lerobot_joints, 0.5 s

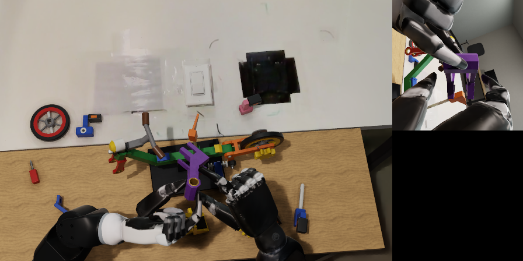R joints -11 -2 18 -40 -68 0 5, 353 -16 286, 64 76 -10, 36 -17 92, 58, tips 16 77 172, 15 148 190, 6 91 124, -8 97 116, -31 110 118. L joints -34 29 -27 -22 133 0 51, 341 -1 297, 66 -68 31, -74 -65 14, 22, tips -12 97 163, -12 145 169, -3 110 116, 11 112 111, 35 114 109. Camera 139 15 1118, 35 -4 -94, -12 -99 0
{"right_j1.pos": -11.5, "right_j2.pos": -1.9, "right_j3.pos": 18.0, "right_j4.pos": -39.6, "right_j5.pos": -67.5, "right_j6.pos": 0.4, "right_j7.pos": 5.5, "right_grip.pos": 60, "right_thumb_x.pos": 16.4, "right_thumb_y.pos": 77.5, "right_thumb_z.pos": 172.2, "right_index_x.pos": 15.0, "right_index_y.pos": 147.6, "right_index_z.pos": 189.7, "right_middle_x.pos": 6.2, "right_middle_y.pos": 91.4, "right_middle_z.pos": 123.9, "right_ring_x.pos": -8.5, "right_ring_y.pos": 96.9, "right_ring_z.pos": 116.3, "right_little_x.pos": -30.5, "right_little_y.pos": 110.3, "right_little_z.pos": 118.3, "left_j1.pos": -34.1, "left_j2.pos": 29.5, "left_j3.pos": -27.2, "left_j4.pos": -22.4, "left_j5.pos": 133.3, "left_j6.pos": 0.5, "left_j7.pos": 50.8, "left_grip.pos": 23, "left_thumb_x.pos": -11.7, "left_thumb_y.pos": 97.4, "left_thumb_z.pos": 162.6, "left_index_x.pos": -12.1, "left_index_y.pos": 144.5, "left_index_z.pos": 169.1, "left_middle_x.pos": -3.3, "left_middle_y.pos": 110.4, "left_middle_z.pos": 115.7, "left_ring_x.pos": 10.9, "left_ring_y.pos": 112.1, "left_ring_z.pos": 111.1, "left_little_x.pos": 34.5, "left_little_y.pos": 113.6, "left_little_z.pos": 109.3}

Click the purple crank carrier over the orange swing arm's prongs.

{"right_j1.pos": -13.0, "right_j2.pos": -0.4, "right_j3.pos": 18.7, "right_j4.pos": -36.8, "right_j5.pos": -68.7, "right_j6.pos": 0.0, "right_j7.pos": 4.0, "right_grip.pos": 62, "right_thumb_x.pos": 16.4, "right_thumb_y.pos": 77.7, "right_thumb_z.pos": 172.1, "right_index_x.pos": 14.9, "right_index_y.pos": 146.9, "right_index_z.pos": 189.8, "right_middle_x.pos": 6.2, "right_middle_y.pos": 91.4, "right_middle_z.pos": 123.9, "right_ring_x.pos": -8.5, "right_ring_y.pos": 96.9, "right_ring_z.pos": 116.3, "right_little_x.pos": -30.5, "right_little_y.pos": 110.3, "right_little_z.pos": 118.3, "left_j1.pos": -34.1, "left_j2.pos": 29.5, "left_j3.pos": -27.2, "left_j4.pos": -22.4, "left_j5.pos": 133.3, "left_j6.pos": 0.5, "left_j7.pos": 50.8, "left_grip.pos": 0, "left_thumb_x.pos": -11.7, "left_thumb_y.pos": 97.3, "left_thumb_z.pos": 162.7, "left_index_x.pos": -12.1, "left_index_y.pos": 144.3, "left_index_z.pos": 169.1, "left_middle_x.pos": -3.3, "left_middle_y.pos": 110.4, "left_middle_z.pos": 115.7, "left_ring_x.pos": 10.9, "left_ring_y.pos": 112.1, "left_ring_z.pos": 111.1, "left_little_x.pos": 34.5, "left_little_y.pos": 113.6, "left_little_z.pos": 109.3}
